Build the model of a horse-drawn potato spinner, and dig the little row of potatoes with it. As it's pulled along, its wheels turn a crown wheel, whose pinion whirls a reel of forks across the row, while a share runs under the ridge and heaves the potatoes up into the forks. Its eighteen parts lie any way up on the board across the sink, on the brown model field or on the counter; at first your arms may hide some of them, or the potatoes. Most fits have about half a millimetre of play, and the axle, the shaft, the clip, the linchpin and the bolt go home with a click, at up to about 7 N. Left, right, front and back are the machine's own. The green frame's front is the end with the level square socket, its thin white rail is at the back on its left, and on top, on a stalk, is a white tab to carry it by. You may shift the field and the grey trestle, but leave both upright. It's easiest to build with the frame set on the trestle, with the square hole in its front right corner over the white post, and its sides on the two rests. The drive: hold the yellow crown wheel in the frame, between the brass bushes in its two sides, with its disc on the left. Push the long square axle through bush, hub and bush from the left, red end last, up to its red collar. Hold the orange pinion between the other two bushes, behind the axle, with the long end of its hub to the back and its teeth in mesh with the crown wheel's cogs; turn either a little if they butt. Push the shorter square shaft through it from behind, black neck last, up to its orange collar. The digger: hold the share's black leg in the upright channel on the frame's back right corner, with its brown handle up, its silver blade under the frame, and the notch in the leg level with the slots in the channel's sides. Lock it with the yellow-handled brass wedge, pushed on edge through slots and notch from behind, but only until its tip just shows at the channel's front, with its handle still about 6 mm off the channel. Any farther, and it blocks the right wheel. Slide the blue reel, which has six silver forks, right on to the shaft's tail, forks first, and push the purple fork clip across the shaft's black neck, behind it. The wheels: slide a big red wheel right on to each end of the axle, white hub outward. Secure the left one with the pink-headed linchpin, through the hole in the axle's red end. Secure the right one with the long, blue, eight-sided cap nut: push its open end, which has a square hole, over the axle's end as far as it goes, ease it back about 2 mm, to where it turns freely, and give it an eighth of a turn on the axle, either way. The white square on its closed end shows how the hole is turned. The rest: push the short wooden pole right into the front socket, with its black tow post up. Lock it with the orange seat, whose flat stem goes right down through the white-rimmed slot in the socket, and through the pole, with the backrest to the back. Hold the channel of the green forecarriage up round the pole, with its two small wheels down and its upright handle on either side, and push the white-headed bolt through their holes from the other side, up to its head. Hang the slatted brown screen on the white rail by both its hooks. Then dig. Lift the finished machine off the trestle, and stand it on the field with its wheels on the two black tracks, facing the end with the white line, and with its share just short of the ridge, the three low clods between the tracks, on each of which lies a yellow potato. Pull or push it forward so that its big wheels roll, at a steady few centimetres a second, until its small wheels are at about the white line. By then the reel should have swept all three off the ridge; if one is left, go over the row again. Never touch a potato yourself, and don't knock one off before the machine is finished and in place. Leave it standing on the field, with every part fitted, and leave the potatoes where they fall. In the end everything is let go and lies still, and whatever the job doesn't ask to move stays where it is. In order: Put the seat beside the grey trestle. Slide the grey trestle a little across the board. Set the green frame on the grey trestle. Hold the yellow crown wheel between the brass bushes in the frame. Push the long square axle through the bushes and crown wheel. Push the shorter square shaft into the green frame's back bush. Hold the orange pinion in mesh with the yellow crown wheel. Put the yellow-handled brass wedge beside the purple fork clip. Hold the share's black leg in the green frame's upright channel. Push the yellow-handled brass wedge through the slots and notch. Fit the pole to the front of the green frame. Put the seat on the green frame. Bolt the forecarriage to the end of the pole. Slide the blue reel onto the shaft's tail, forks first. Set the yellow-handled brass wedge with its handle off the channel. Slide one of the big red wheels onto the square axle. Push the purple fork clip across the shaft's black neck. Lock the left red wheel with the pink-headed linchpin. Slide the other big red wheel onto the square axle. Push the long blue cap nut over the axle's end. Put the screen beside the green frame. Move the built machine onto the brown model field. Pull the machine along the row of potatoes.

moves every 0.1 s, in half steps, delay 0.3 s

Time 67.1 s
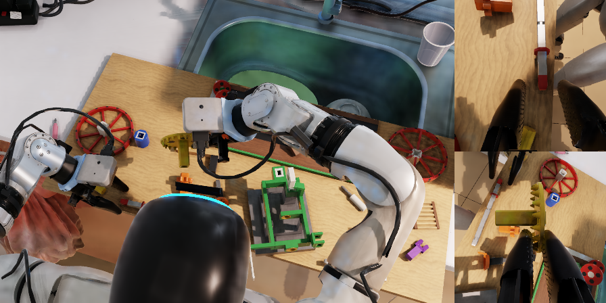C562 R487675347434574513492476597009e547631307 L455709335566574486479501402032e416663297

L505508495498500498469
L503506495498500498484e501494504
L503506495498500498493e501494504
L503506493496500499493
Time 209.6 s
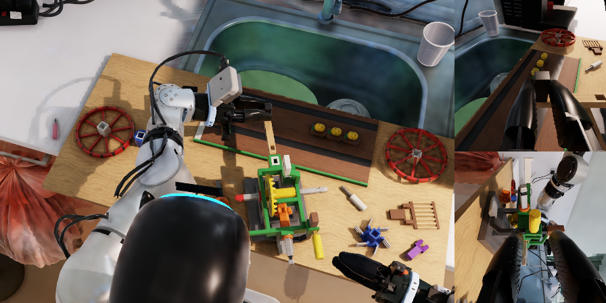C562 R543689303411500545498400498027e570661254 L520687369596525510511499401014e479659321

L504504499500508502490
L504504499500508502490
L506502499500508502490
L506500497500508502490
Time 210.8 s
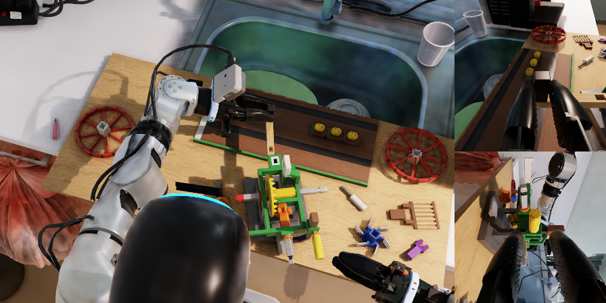C562 R543689303411500545498400498027e570661254 L522687368596527499499500400014e468663324

hold
hold
hold
hold
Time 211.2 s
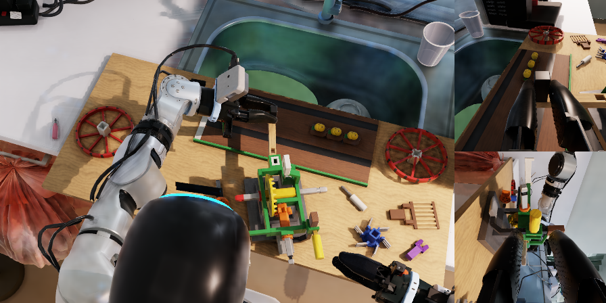C562 R543689303411500545498400498027e570661254 L523687368596527498498500400014e468663324

hold
hold
hold
L500500502500498500490e498502500
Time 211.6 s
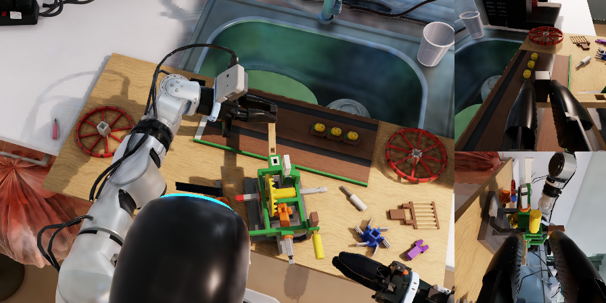C562 R543689303411500545499400498027e570661254 L523687368596527498498500400014e468663324

L501498506502496498490e490504502
L499498508502494498490e482508501
L500494510501492496490e472510501
L498490512502490498490e462510502
L498488511502488498490e452510502
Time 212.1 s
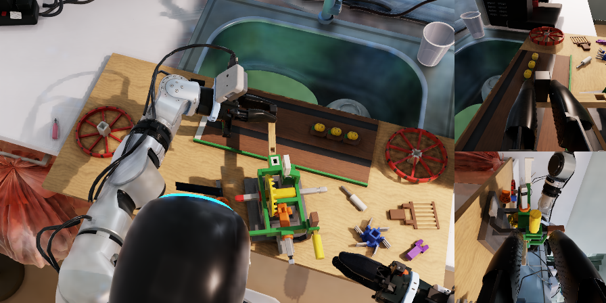C562 R543689303411500545499400498027e570661254 L523687368596526499499500400014e466664325

L502490500500490498490e449506500
L510498486498494498490e457508497
L506500485498494500490e463510496
L502498486498494502490e469508495
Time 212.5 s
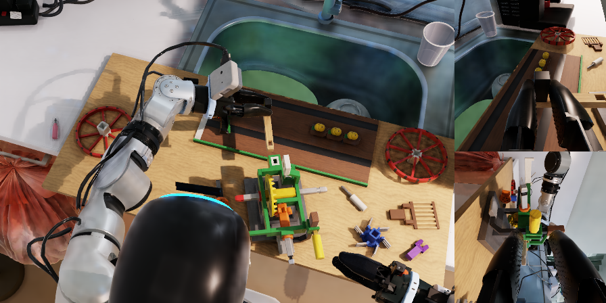C562 R543689303411500545498400498027e570661254 L520686371596526507507502400014e460666324

L502494488e475506496
L503492491e485504496
L504490499e494502499
L501490504
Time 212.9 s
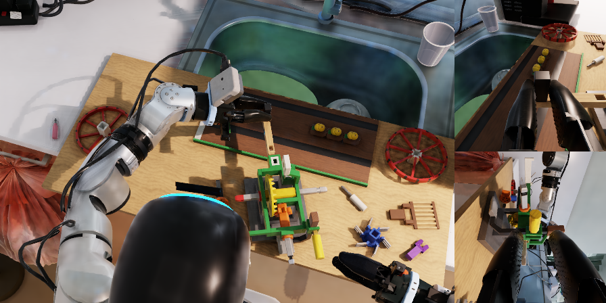C562 R543689303411500545499400498027e570661254 L520688369595529511511501401014e454668324

L501492504
L503490504
L500490502
L500494502
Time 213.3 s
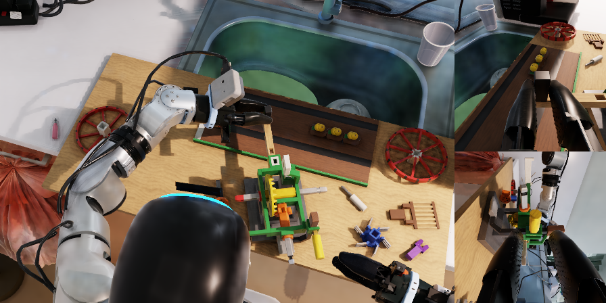C562 R543689303411500545499400498027e570661254 L520688368595529511511500401014e452668323

L502496500
hold
hold
hold
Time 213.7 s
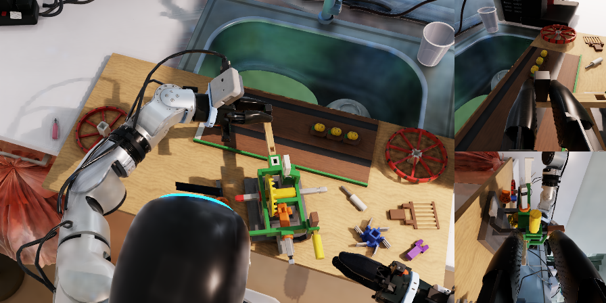C562 R543689303411500545499400498027e570661254 L520687369595528511511500401014e452668323

hold
L502498500502498498490
L502500498
L501500496501500496490
L498500498
L497500496
L499500494
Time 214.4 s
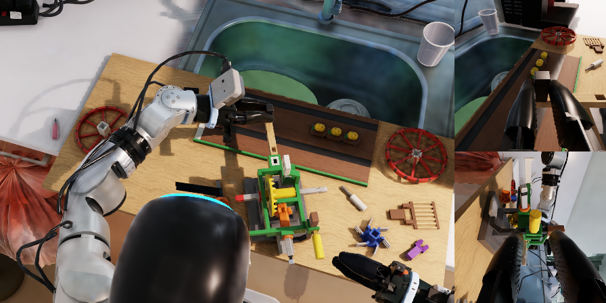C562 R543689303411500545499400498027e570661254 L521687368596527512512501401014e452668323

L499502492
L499502492
L500502490
L500502490
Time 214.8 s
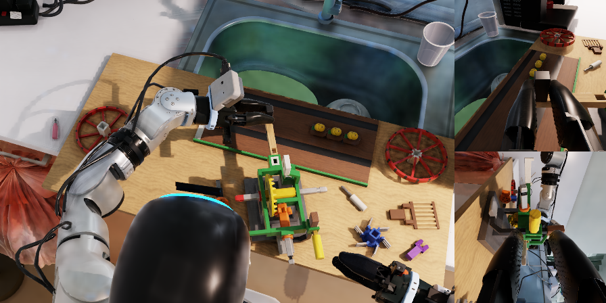C562 R543689303411500545499400498027e570661254 L521686367596525512512501401014e451669323

L502502488
L500502488
L500502488
L500502488
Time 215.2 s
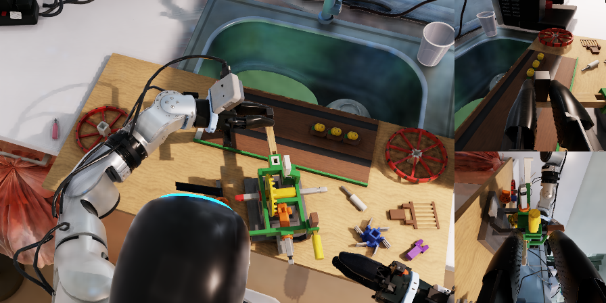C562 R543689303411500545499400498027e570661254 L521686366596526512512501401014e449669322

L500502488
L502502488
L502504488500502500490
L502504489
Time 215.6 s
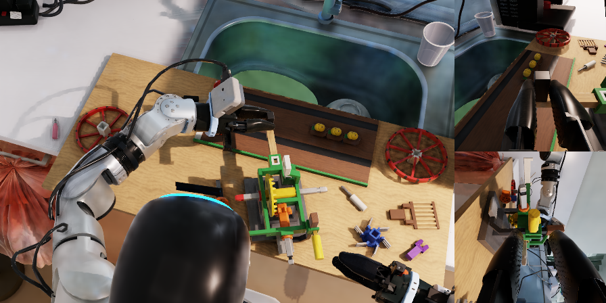C562 R543689303411500545499400498027e570661254 L521686364596525512512501401014e448670322

L504504487498504498490
L503502491
L503502493
L503502493
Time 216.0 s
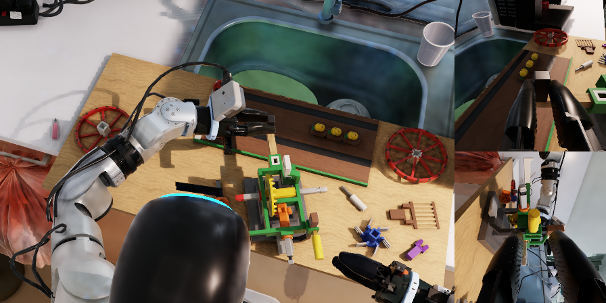C562 R543689303411500545499400498027e570661254 L521686362596525511511501401014e447670321

L503502493
L503502493
L503502493
L503502493
L503500493
L503500493
L503500493500502502490
L503500493
L505500491499504506490
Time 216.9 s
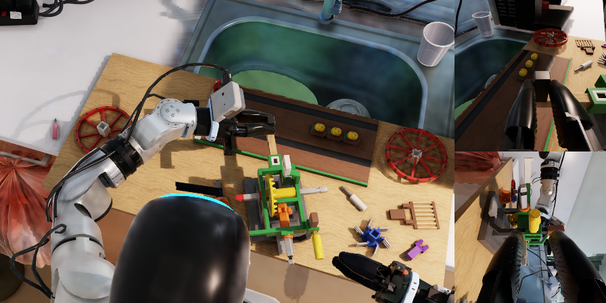C562 R543689303411500545499400498027e570661254 L521686362596525511512501401014e447671321

L506500489497504509490
L506500485498506511490
L505500481497506509490
L507500479499506506490
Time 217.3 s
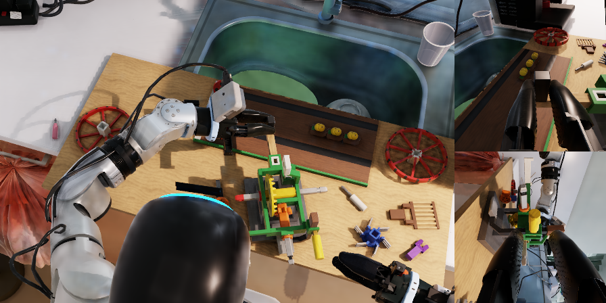C562 R543689303411500545499400498027e570661254 L521686362596527512512501401014e446670321

L506500475499508504490
L506502473498508502490
L507504470496508501490
L507504470496508501490
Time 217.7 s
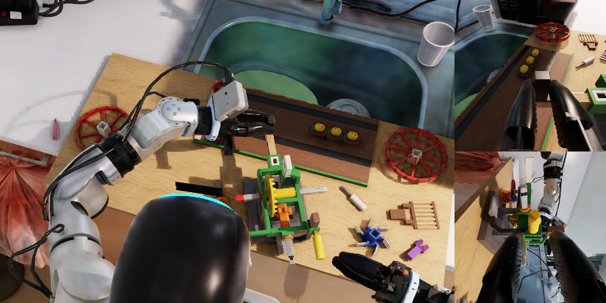C562 R543689303411500545499400498027e570661254 L521686362594531514514502401014e446669322

L507506468496508501490
L507506470496508501490
L507506470494508501490
L508506474494508501490
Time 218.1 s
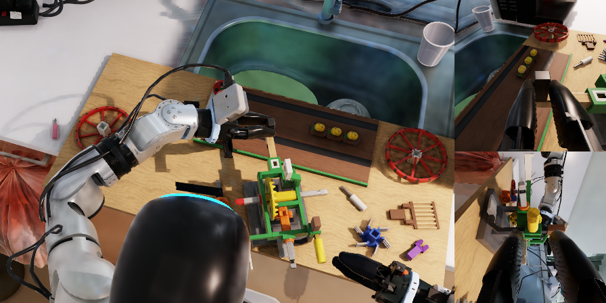C562 R543689303411500545499400498027e570661254 L521685360594531514514503401014e444669321

L506506477494508501490
L505506481496508501490
L505506481496508501490
L505506481496508501490
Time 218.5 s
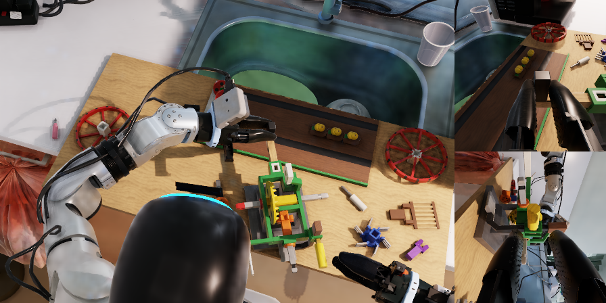C562 R543689303411500545499400498027e570661254 L521685359594531514514503401014e443669321

L505506481496508501490
L505506483496508501490
L505506483496508501490
L507508479496508501490
L510508474496508501490
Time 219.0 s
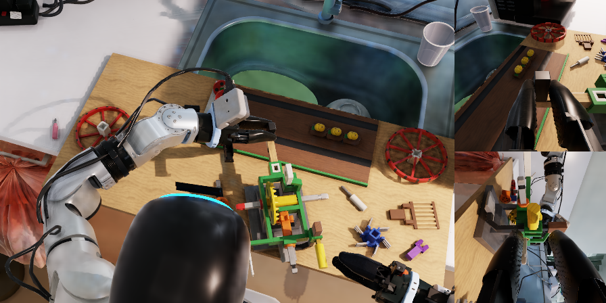C562 R543689303411500545499400498027e570661254 L521685358594531514514503401014e443669321

L512508472496508501490
L513508469494510501490
L512510476494508501490
L509510478494508501490
L509508480496508501490
L509508480496508501490
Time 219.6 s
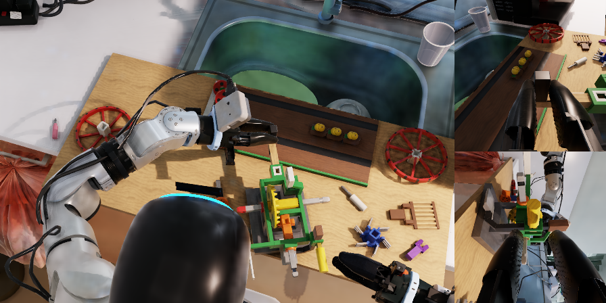C562 R543689303411500545499400498027e570661254 L522685357594531514513503401014e443669320

L509508480496508501490
L509508480496508501490
L509508478496508501490
L509508480496508501490
L504504489498504500490
L498500502500500500490
L500500500500500500516
L500500498500500500516
L500502500500500500512
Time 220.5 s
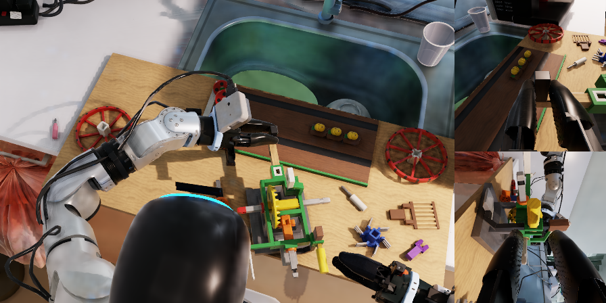C562 R543689303411500545499400498027e570661254 L522685357594531514513503401014e443669320

L497502507
L495502509
L495500509
L495500509
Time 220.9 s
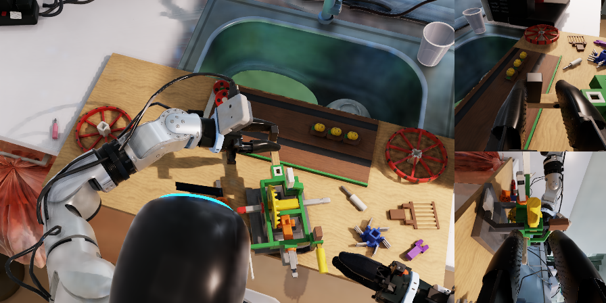C562 R543689303411500545499400498027e570661254 L523685355595530511511503401028e443670320

L487498506
L480494503
L465490496503502504500
L454486491503506506500
